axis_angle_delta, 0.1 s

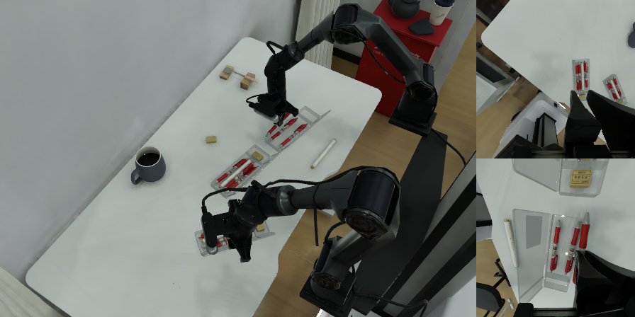R 362 -172 57, -14 5 -99, 98 -10 -15, 10. L 233 338 217, 25 3 -97, 67 -72 15, 24. Camera -26 742 1232, 30 -50 -82, -86 -51 0

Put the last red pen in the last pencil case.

right position: -1.7 -0.6 0.2; rotation: -0.01 0.39 -0.92 5.1; gripper: 0.0
left rotation: 0.67 0.53 -0.52 0.1; gripper: 2.4
